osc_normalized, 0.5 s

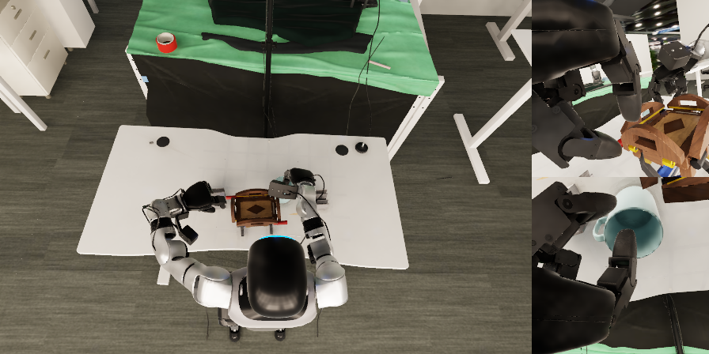R 387 -69 122, -5 27 -96, 98 20 1, 22, tips 4 68 130, 2 99 126, -44 44 62. L 291 169 185, 28 -43 -86, -13 87 -48, 23, tips 17 -65 130, 16 -93 132, -33 -36 59. Camera -133 37 1129, 50 -3 -87, -1 -100 2

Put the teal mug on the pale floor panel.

[0.027, -0.003, -0.056, -0.023, 0.005, 0.004, 0.43, 0.000, 0.000, 0.000, 0.000, 0.000, 0.000, 0.000, 0.000, 0.000, 0.007, 0.029, 0.003, 0.004, -0.055, -0.102, 0.37, 0.000, 0.000, 0.000, 0.000, 0.000, 0.000, 0.000, 0.000, 0.000]
